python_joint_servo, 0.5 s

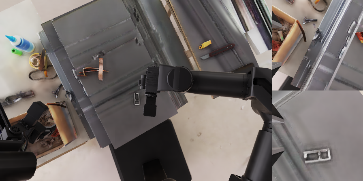R joints 90 -139 -73 -103 7 -1 73, 429 -123 268, 2 -1 -100, 42 91 0, 46. L joints 111 110 113 -120 31 79 -54, 422 326 325, 11 -17 -98, -84 -55 0, 63. Camera 399 -27 1133, 2 -4 -100, -34 -94 3
right.servo_j([1.562, -2.426, -1.266, -1.806, 0.126, -0.011, 1.269])
right.gripper.move(0.046)
left.servo_j([1.943, 1.916, 1.977, -2.099, 0.534, 1.380, -0.945])
left.gripper.move(0.063)

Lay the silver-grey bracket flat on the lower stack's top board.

right.servo_j([1.596, -2.573, -1.278, -1.851, 0.132, 0.020, 1.276])
left.gripper.move(0.064)
